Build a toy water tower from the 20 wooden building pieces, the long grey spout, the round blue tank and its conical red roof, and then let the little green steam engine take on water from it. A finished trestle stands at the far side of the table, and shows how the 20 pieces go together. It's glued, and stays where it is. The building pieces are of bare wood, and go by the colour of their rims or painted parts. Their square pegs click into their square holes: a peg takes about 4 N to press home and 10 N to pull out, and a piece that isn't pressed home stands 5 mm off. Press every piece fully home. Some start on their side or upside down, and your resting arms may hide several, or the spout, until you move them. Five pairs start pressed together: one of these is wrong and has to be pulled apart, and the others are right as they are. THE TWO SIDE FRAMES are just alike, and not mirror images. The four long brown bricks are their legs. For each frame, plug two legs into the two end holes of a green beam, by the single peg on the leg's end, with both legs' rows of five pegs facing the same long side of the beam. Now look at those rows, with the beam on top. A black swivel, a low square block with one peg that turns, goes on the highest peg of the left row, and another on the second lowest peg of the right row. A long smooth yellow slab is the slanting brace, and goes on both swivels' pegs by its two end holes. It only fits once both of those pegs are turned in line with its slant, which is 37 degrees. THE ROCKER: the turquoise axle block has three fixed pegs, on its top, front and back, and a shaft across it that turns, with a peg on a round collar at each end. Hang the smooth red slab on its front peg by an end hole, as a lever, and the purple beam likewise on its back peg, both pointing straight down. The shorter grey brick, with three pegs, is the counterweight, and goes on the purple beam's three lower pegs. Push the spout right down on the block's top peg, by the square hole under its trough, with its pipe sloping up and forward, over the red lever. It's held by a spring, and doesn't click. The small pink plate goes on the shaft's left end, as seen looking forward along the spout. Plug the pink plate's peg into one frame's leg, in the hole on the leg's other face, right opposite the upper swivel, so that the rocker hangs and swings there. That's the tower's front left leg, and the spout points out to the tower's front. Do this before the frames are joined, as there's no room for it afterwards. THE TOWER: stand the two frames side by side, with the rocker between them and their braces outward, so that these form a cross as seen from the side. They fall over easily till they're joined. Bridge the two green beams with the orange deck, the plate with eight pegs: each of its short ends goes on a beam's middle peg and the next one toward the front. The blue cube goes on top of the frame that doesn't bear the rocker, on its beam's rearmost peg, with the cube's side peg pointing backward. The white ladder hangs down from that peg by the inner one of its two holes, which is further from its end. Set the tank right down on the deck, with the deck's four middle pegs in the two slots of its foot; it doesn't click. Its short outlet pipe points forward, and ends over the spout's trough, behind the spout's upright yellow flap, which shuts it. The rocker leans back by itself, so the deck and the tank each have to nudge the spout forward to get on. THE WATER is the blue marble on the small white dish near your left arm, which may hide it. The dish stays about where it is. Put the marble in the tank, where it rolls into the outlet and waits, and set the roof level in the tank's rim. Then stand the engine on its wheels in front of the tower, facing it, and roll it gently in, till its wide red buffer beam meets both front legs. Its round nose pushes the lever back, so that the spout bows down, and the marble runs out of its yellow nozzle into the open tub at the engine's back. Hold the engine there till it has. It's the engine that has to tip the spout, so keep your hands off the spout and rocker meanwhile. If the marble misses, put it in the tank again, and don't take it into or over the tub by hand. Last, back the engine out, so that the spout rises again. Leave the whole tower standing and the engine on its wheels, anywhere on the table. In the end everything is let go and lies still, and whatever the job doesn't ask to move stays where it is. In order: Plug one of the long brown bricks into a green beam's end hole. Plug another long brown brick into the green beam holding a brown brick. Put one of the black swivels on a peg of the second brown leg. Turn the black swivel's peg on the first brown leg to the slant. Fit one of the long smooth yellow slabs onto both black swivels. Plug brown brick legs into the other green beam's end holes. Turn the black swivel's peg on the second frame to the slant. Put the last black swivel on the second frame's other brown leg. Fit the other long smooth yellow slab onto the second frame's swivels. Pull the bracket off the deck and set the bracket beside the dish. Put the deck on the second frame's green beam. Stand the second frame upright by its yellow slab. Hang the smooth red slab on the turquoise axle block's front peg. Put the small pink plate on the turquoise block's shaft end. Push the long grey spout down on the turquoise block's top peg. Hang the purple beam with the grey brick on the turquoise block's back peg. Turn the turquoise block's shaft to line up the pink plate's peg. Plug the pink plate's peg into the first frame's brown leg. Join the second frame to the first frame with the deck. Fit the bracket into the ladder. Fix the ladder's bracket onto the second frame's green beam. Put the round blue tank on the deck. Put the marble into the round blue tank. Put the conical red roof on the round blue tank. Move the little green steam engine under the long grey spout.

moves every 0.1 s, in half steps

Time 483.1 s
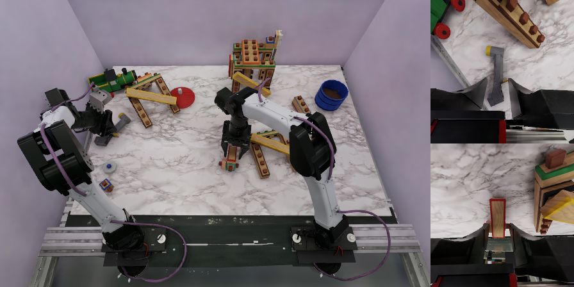C561 R517703351495600492599504485049 L401699381539571558584499445050

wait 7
R503486507 L501492503491500506500
R506470513 L500484507481500511500
R507454519 L500474507471498519500
R507438526 L499476504465498524500
R508442520 L502508489463496519500
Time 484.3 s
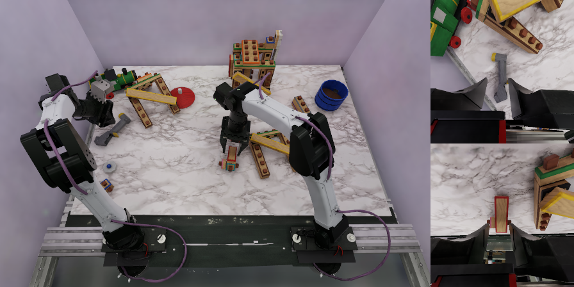C561 R516697353493600494599506485049 L401691386534577555582504443050

R516454513 L501536477463494512500
R518468505 L498550474468492508500
R517474504 L496546481474492507500
R514474507 L497534491481492507500
R512472511 L498528496484494506500
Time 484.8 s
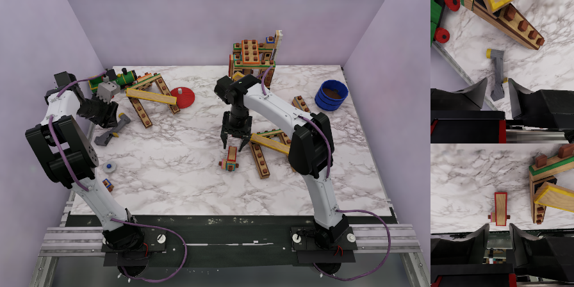C561 R517692354494600493599505484049 L403695384531583546582501443050

R512474511 L495526497486494507500
R512480508 L495524497487494506500
R511486505 L493518496488494504500
R510490507 L493514496489494505500
R509490508 L493514496491494503500
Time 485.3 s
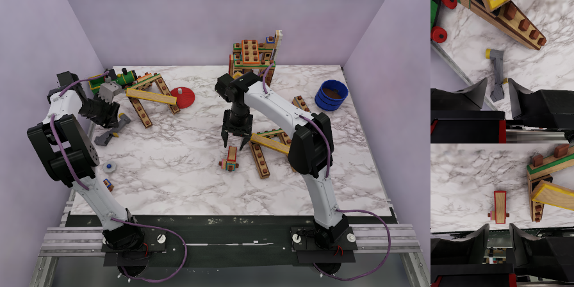C561 R517691354494600492599504484049 L403697384530585544582501443050

R509490508 L493516496491494503500
R507490507 L493514496492494502500
R505494503 L496508495493496503500
L498502496
hold
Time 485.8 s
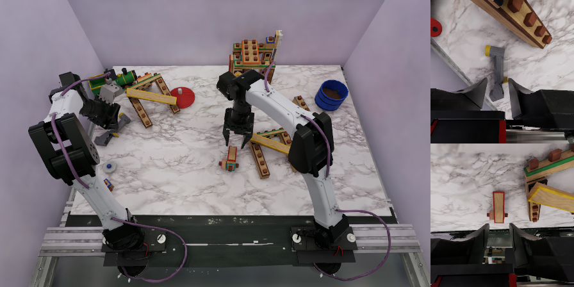C561 R518690355494600492599505486049 L402699383527587541584500445050

hold
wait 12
L504512508
L509526511
L510528514
L513538513
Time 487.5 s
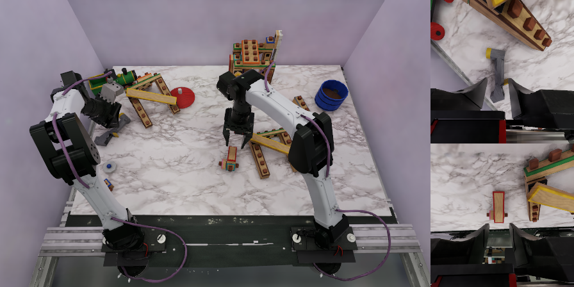C561 R518690355494600492599505486049 L403699385527586543583502445050

L512546508
L509554504495498497500
L507552500493498496500
L506548499493498496500
L507546497495498497500
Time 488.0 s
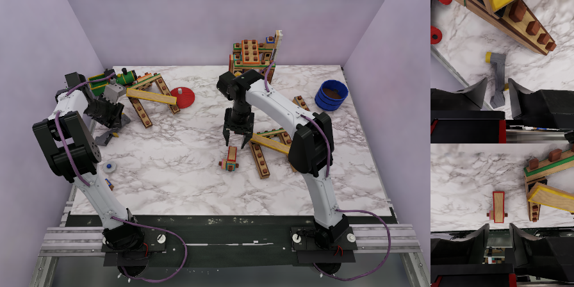C561 R518690355494600492599505486049 L403702387527586543583502445050

L508546498
L510548499
L508546498495498497500
L508542496494498498500
L506536494494498498500
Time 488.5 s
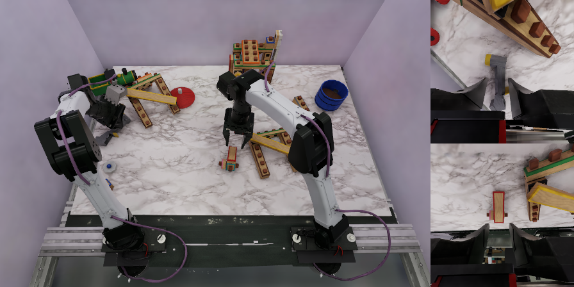C561 R518690355494600492599505486049 L404704388527586543583502445050

L507532493494498498500
L506532492494498498500
L504532491494498498500
L504530491494498498500
L502520494
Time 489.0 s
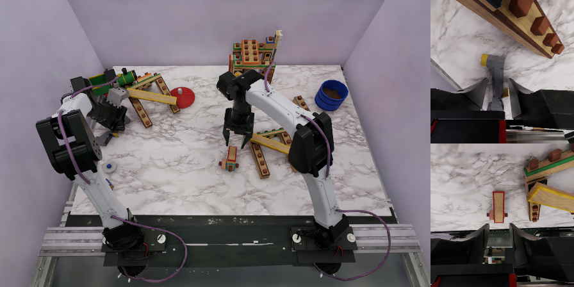C561 R518690355494600492599505486049 L405708386528587541584499445050

L500506500
L499498502
L499496502
hold
hold
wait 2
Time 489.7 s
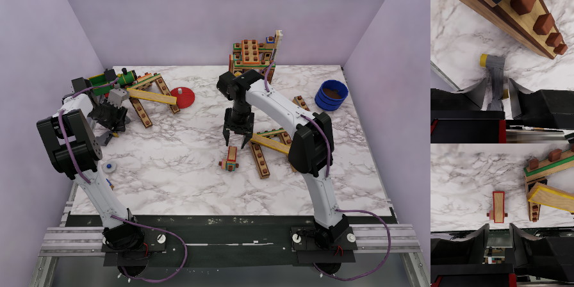C561 R518690355494600492599505486049 L405709387527587541584499446050

L500498500500500500460
L500498500500500500460
L500498500500500500462
L500498500500500500475
L500498500500500500475
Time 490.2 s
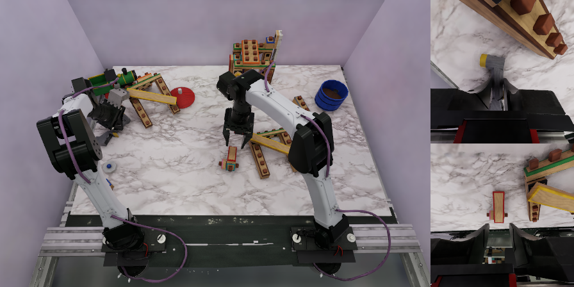C561 R518690355494600492599505486049 L405709387527587541584499446026

L500498500500500500475
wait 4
R482494505508506503517 L501468498
R463488509517512504517 L502438497
R467488509517512504512 L501438498
R460482509520514506500 L507420483
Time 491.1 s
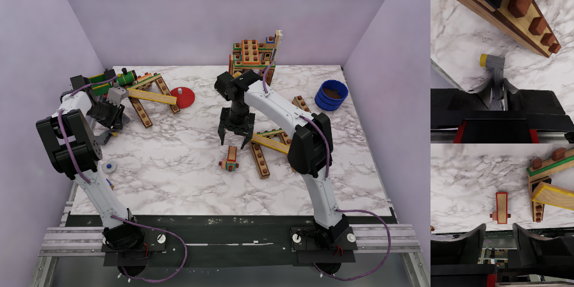C561 R516690355494600495598505482066 L405706386528588539584498446026

R461476512523514508500 L516412465
R463472516523516508500 L519410453
R463466516525516509500 L539416449502500494490
R461460512527518510500 L556430448498500489490
R462456513527518510500 L566448451494500484490
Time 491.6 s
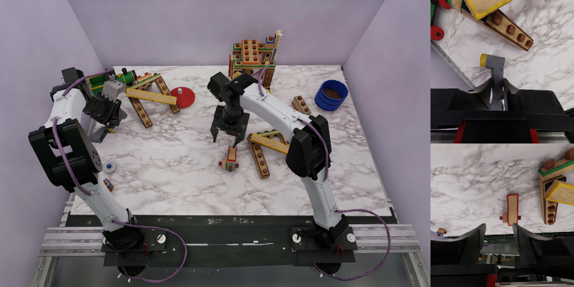C561 R509689357490599505596511475066 L409691380527587542584500446026

R461454512527518513500 L581454460491500477490
R461454512527520513500 L590452473491498470490
R465456513524518514500 L589452482492498468490
R463456512524518514500 L593446490493498467490
R465454510523518515500 L593434497493496467490
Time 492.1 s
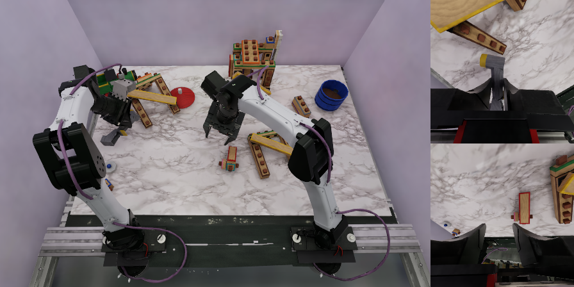C561 R502685359485598517593519468066 L424687376538586535583485447026

R465454510523518515500 L598426500494496465490
R473458508520514513500 L575436499497498472490
R472456510522514514500 L575442495493498471490
R473454508522516514500 L579444493489496469490
R470452509522518517500 L594438495489496466490
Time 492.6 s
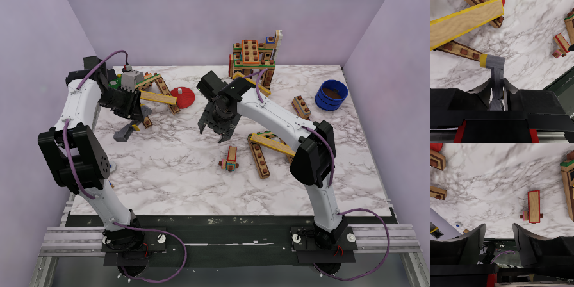C561 R497682360482595525589527462066 L437678376548582532581472449026

R474454507519514515500 L579450497491498470490
R473450508521514516500 L580458498485498468490
R470448509519516518500 L582464504482498466490
R467444509521516519500 L593466511478498464490
R465440506522516522500 L605480515474500463490
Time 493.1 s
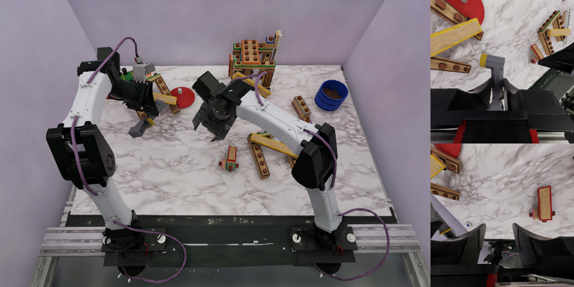C561 R491678360477592532584535458066 L452672378559576527577457453026

R465436506523518523500 L606490518469500463490
R465436506522518524500 L603494523469500463490
R464436507522518524500 L600498523468500465490
R463436509521518526500 L600500519468500465490
R466440508521518523500 L595498515469500467490
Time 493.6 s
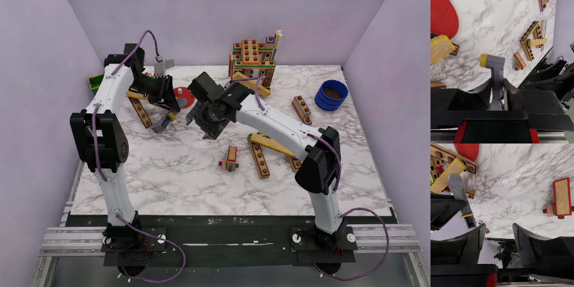C561 R485672360471587541576547454066 L470675383570570514568438461026

R476448508518514519500 L574492508476498472490
R477456509517512518500 L562490505478498476490
R481462511515510517500 L552488501481500478490
R481466511514510514500 L552490505484500480490
R482466509513508513500 L548494503484502480490
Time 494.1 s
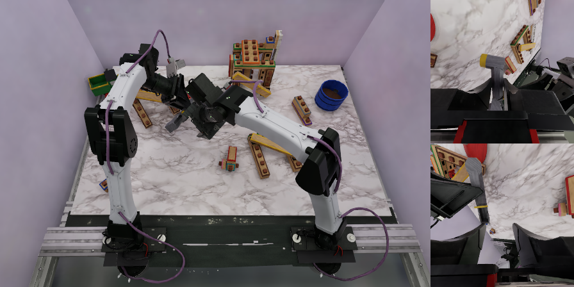C561 R482670361469583545570552452066 L480676385576565507563429469026

R481468507513506513500 L542494499485502483490
R484470506512506511500 L535492502488502482490
R486472507512506511500 L531490501489502483490
R487476506511506509500 L529488500491502484490
R486476507511504509500 L529490500490502486490
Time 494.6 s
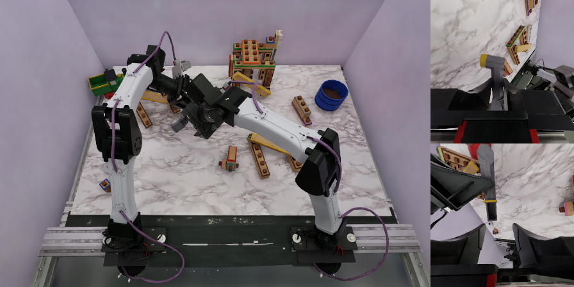C561 R480669362467582547568555452066 L485677385578562503561425473026

R487478506511504509500 L529490500490502486490
R487480506512504508500 L524490499492502487490
R489482505510504507500 L517490497493502488490
R493484503508502506500 L512488496495502489490
R493484503508502506500 L509488497496502488490
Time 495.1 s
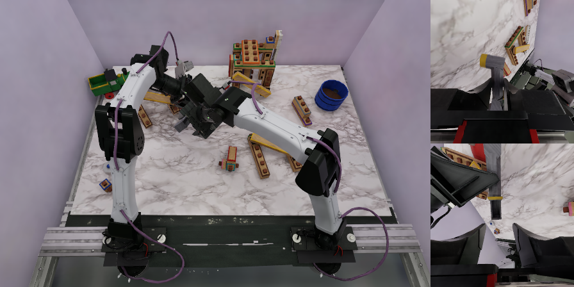C561 R479668362466581548567557452066 L487677385579562502560424475026

R495484504509502504500 L509488497496502488490
R496484502509502504500 L509488497496502488490
R497480501507502504500 L508490498497502491490
R499480502504502505500 L504494501497502493490
R501480503 L502496501
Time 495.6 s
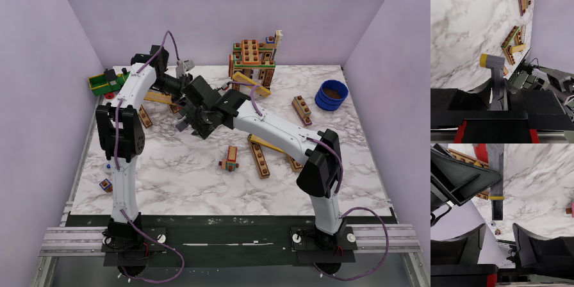C561 R478668362466579551566559453066 L488676385582558500556421475026

R502488501
R502496501
hold
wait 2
R496510507499502497500
R490520515499504494500
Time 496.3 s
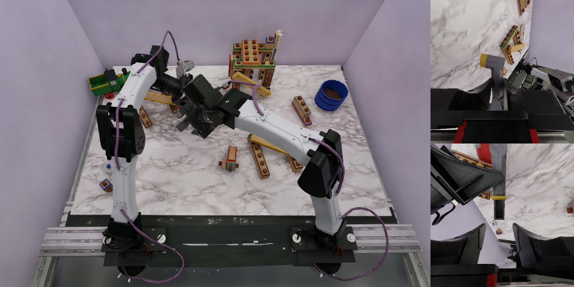C561 R478666363465578552565560453066 L488676385582557500555420476026

R486528522500504493500
R482540524498504492500
R489554517494502487500
R489564512492502487500
R492558509493502488500
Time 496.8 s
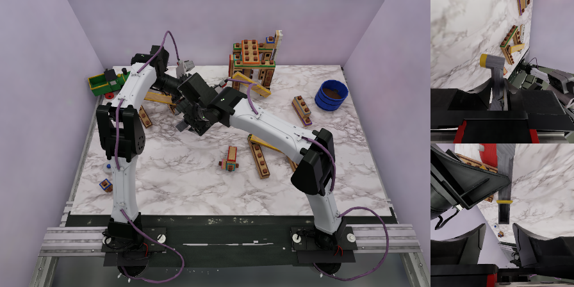C561 R475667366466577554564561453066 L488676385582557500555420476026

R492550509494502491500
R491548511496500492500
R488548511496500492500
R487550513497500493500
R487546513496500495500
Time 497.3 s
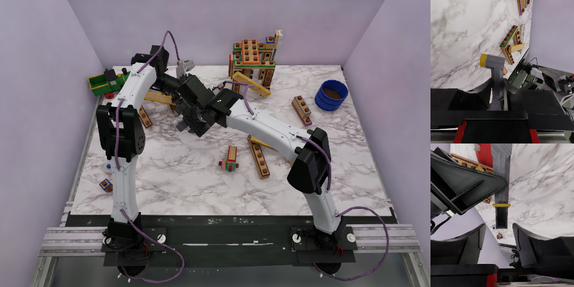C561 R475671366468579553565559452066 L488676385582557500555420476026

R488538511
R489534509
R489532509
R491530511
R491530511
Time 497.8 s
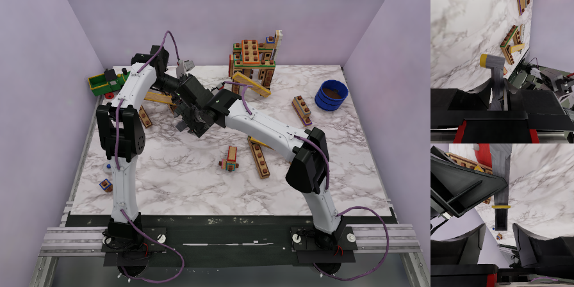C561 R474672367468579553565559452066 L488676385582557500555420476026

R493528507
R498520503
R501504503
R499494502
R499492502
